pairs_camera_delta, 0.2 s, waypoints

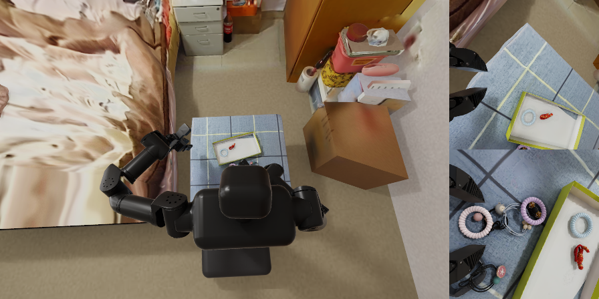R 134 167 1443, -22 5 97, 74 -64 20, 68. L -215 -31 1368, 35 2 94, 63 74 -25, 27. Camera 1440, -1 -32 -95

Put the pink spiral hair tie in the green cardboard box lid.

R: position x=-1 y=+3 z=+5 rotation rx=-0.1 ry=-0.2 rz=-0.4 grip=-25 | L: position x=+0 y=+0 z=+0 grip=+1
